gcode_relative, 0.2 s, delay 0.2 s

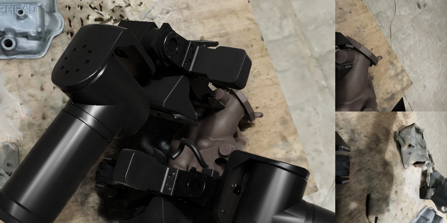R 222 180 21, 22 70 -68, 95 -30 0, 38. L 348 -6 91, -14 -66 -74, -93 34 -12, 23. Camera 151 180 851, 21 -13 -97, -3 -99 12

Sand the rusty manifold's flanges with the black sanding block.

T1 G91 G1 X-0.2 Y-0.3 Z0.6 A-0.2 B-0.1 C0.0 S0.0
T2 G91 G1 X0.0 Y0.0 Z0.0 A0.0 B0.0 C0.0 S0.0
